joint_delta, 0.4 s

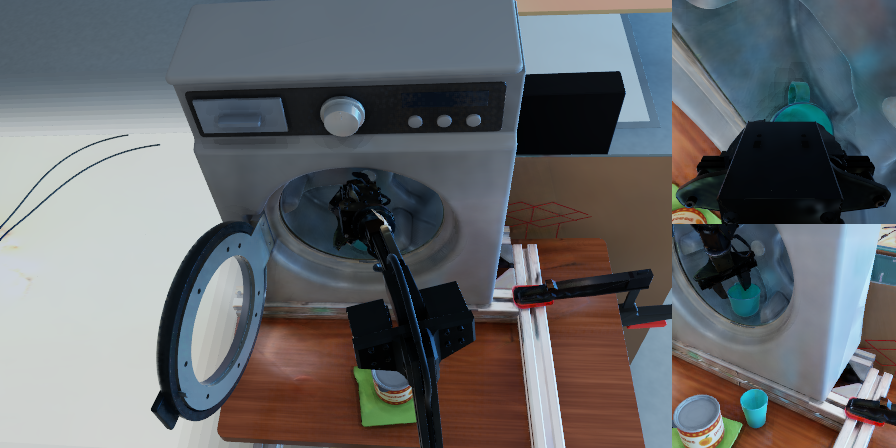R joints 18 9 15 6 39 -45, 373 126 166, 40 19 -90, 80 -55 24, 29. Camera -201 -3 925, 60 16 -78, 11 -99 -12

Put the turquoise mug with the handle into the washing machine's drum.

R499362636507471491521
